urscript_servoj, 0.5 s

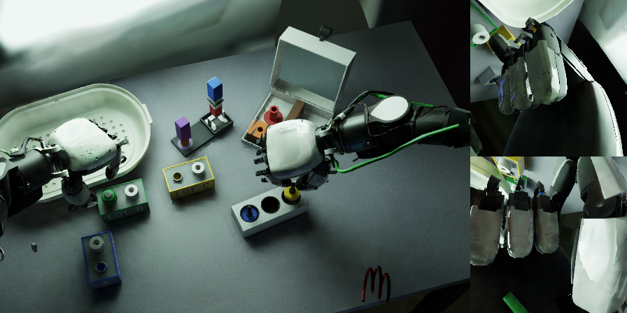R joints -26 -58 60 -91 23 6, 390 -98 75, -43 24 -87, -49 -87 0, 5, tips 42 88 65, 44 57 69, 24 75 5, 38 73 -10, 51 70 -25. L joints 31 -64 99 85 -48 -11, 502 224 88, -39 -31 -86, 61 -79 1, 38, tips 34 -100 76, 37 -37 79, 22 -73 12, 37 -72 -1, 51 -71 -14. Camera -18 164 1008, 46 -17 -87, -35 -94 0
servoj([-0.4462, -1.0118, 1.0541, -1.5830, 0.4049, 0.1089]) # right
rq_move(241) # right
set_thumb([0.042, 0.088, 0.065]) # right
set_index([0.044, 0.057, 0.069]) # right
set_middle([0.024, 0.075, 0.005]) # right
set_ring([0.038, 0.073, -0.010]) # right
set_little([0.051, 0.070, -0.025]) # right
servoj([0.5391, -1.1148, 1.7269, 1.4814, -0.8367, -0.1978]) # left
rq_move(155) # left
set_thumb([0.034, -0.100, 0.076]) # left
set_index([0.037, -0.037, 0.079]) # left
set_middle([0.022, -0.073, 0.012]) # left
set_ring([0.037, -0.072, -0.001]) # left
set_little([0.051, -0.071, -0.014]) # left

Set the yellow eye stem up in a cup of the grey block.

servoj([-0.4510, -1.0136, 1.0581, -1.5644, 0.4058, 0.0971]) # right
rq_move(255) # right
set_thumb([0.042, 0.089, 0.065]) # right
servoj([0.5512, -1.1236, 1.7197, 1.4726, -0.8174, -0.1779]) # left
rq_move(160) # left
set_thumb([0.035, -0.100, 0.076]) # left
set_index([0.037, -0.038, 0.078]) # left
